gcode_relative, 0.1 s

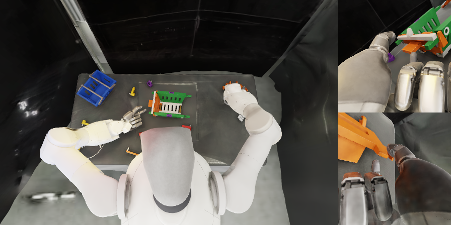R 565 -470 57, 82 -35 -46, 49 0 87, 28, tips -48 -75 198, -46 -113 198, -25 -77 96, -5 -80 91, 13 -87 82. L 444 145 109, 52 -83 22, -2 -27 -96, 47, tips -50 68 198, -49 125 198, -25 77 98, -4 79 93, 14 85 83. Camera 47 2 1210, 32 -1 -95, -3 -100 0

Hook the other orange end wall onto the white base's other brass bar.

T1 G91 G1 X0.9 Y0.2 Z-1.0 A0.0 B0.0 C0.0 S27.4
T2 G91 G1 X0.0 Y0.0 Z0.0 A0.0 B0.0 C0.0 S50.0
